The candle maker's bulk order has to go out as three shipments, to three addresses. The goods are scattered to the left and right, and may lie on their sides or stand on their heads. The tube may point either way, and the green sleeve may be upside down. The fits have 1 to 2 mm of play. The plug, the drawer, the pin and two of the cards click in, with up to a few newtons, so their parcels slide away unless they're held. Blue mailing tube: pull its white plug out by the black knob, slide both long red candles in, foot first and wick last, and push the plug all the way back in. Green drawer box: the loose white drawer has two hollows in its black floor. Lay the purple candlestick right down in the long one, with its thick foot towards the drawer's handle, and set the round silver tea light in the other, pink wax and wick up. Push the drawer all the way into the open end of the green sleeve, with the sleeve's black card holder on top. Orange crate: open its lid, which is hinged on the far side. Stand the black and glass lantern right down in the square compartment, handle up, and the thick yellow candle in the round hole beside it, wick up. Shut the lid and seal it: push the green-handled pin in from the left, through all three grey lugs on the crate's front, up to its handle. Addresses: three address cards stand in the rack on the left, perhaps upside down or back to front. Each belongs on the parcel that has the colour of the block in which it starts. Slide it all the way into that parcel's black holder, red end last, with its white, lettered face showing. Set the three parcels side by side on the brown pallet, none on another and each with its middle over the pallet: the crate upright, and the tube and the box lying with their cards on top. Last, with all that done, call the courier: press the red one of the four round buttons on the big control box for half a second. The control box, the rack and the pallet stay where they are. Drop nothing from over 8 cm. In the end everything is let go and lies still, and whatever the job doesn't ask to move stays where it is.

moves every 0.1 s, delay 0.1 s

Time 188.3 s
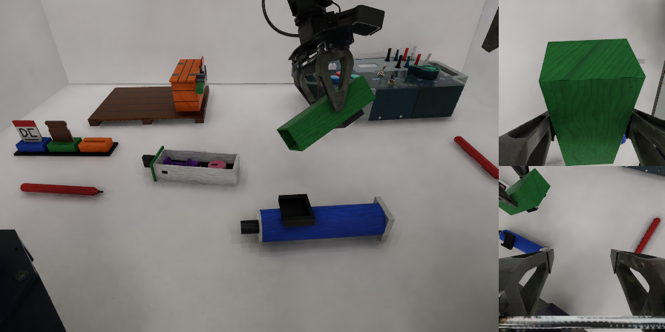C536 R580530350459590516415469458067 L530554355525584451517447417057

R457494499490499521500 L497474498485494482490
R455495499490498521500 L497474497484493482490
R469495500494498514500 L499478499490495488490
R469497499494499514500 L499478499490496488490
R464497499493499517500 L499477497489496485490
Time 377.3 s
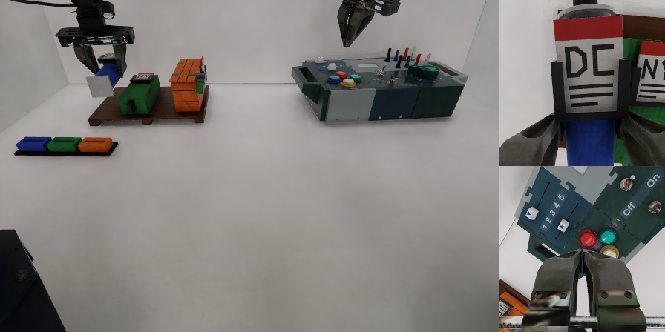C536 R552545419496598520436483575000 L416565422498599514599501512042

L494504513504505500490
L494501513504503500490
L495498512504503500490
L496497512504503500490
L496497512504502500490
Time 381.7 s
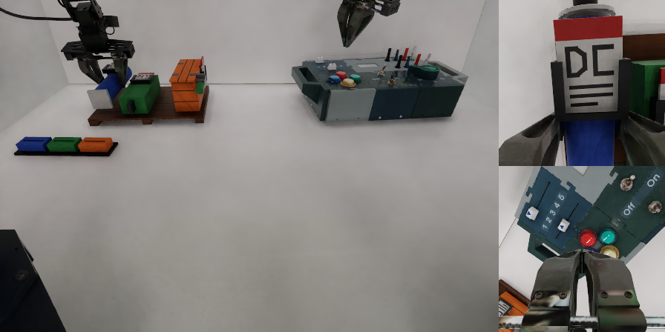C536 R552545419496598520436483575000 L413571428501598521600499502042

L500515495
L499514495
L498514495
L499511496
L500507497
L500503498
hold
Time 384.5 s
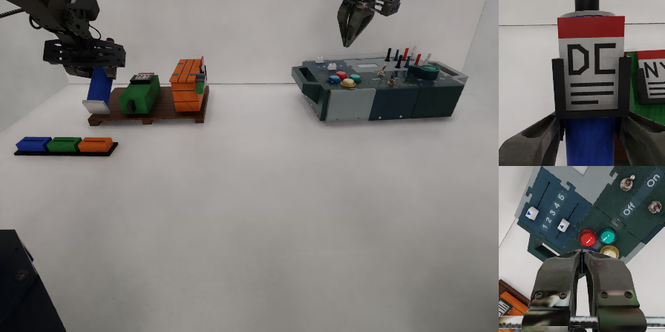C536 R552545419496598520436483575000 L413561420491569572600506507042

L501484496509508493490
L502484498508508496490
L501486499506505499490
L502488500503502500490
L503489501
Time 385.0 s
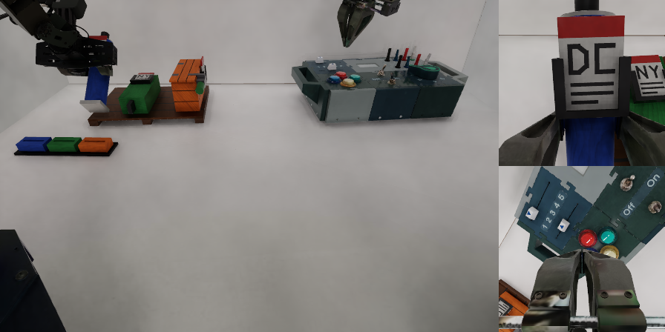C536 R552545419496598520436483575000 L413560418499565576600500501042

L503489501
L502489502
L502491501
L502495501
L501498500
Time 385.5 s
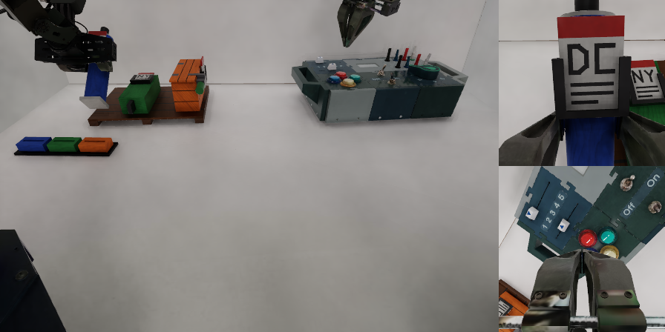C536 R552545419496598520436483575000 L413557419499563577600500501042

hold
hold
L500503503495497505490
L500508506490494510490
L502510511485494510490
L504514513482495507490
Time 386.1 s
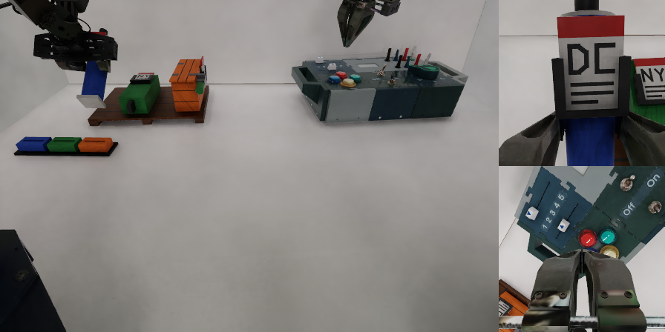C536 R552545419496598520436483575000 L412557419491568573600507505042

L503521510479497499490
L503522509479497492490
L503520509482499486490
L501518509484502484490
L498518507485500488490
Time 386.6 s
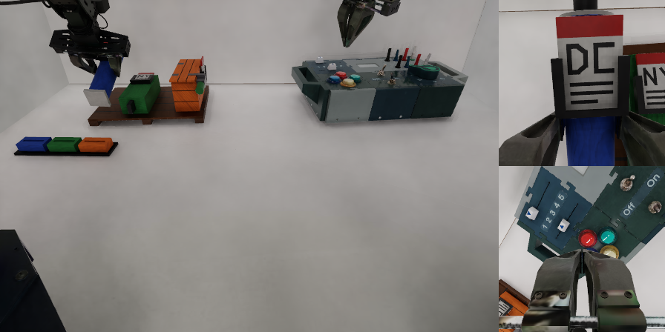C536 R552545419496598520436483575000 L414563424494586551600506502042

L496518506486499494490
L498516505487500498490
L499512504491500499490
L499512502492500500490
L499512503492500500490
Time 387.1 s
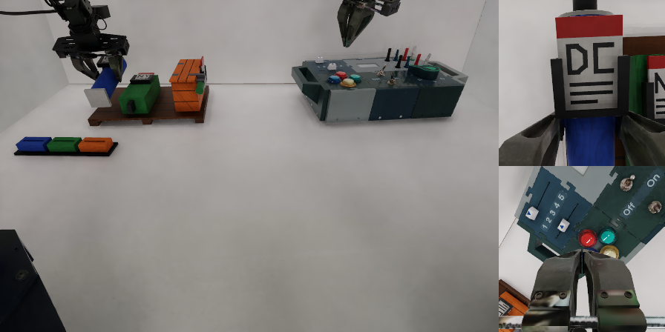C536 R552545419496598520436483575000 L413567425501594534600498503042

L500511503492500500490
L500511502493500500490
L501511502494501500490
L501510501496501500490
L501507501
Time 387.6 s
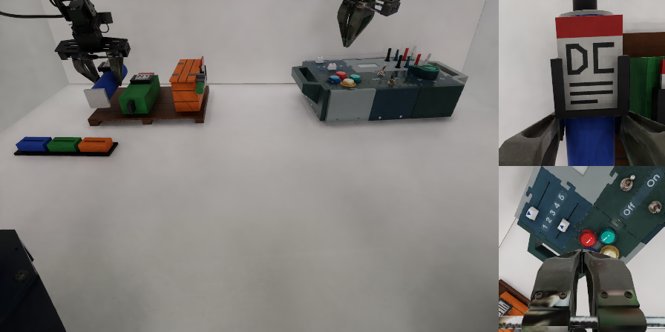C536 R552545419496598520436483575000 L412570426501597526600498503042

L502505501
L502505502
L503506501
L501504501
hold
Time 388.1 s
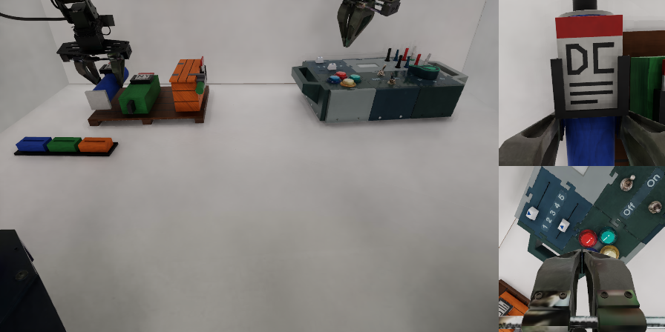C536 R552545419496598520436483575000 L413571426501597525600498503042

hold
hold
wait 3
L500502500498500500490
L502504500
L501506499497501500490
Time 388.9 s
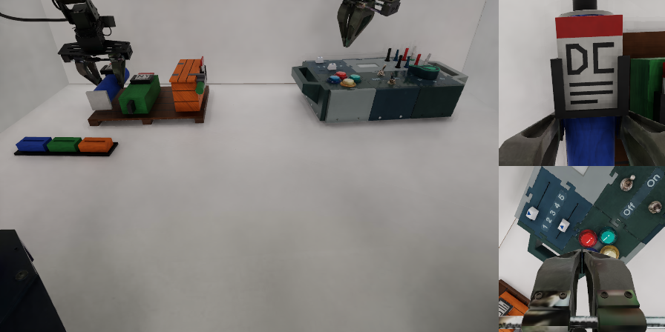C536 R552545419496598520436483575000 L413572426501597524600498503042

L501507500497502500490
L501506500
L501504500
L500503501
L500503500
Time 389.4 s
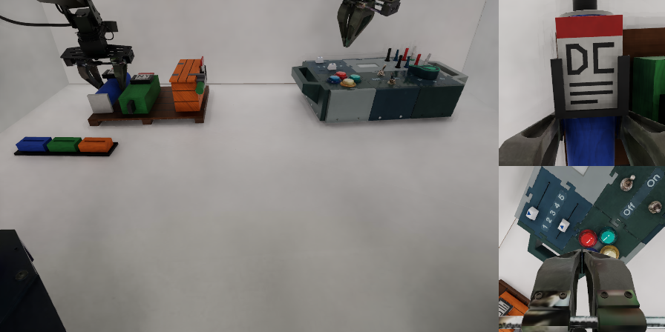C536 R552545419496598520436483575000 L413574426502598521600498502042

L501504500
L500503500
L499503500
L500502501
L499503500
L500502500
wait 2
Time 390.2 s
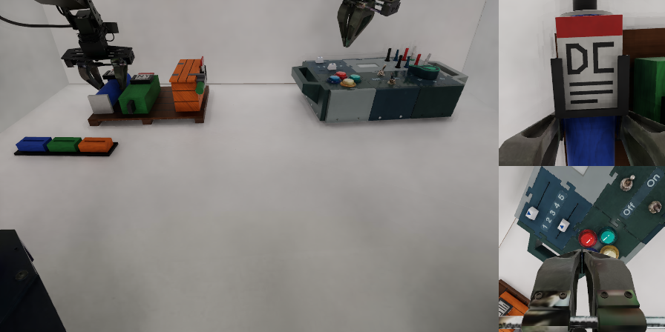C536 R552545419496598520436483575000 L413575427502598521600498502042

R500515500 L501502499499500500514
R499530500 L501500499499500500511
R500542500 L500498498499500500507
R501538498 L500496499
R500523497 L501490498
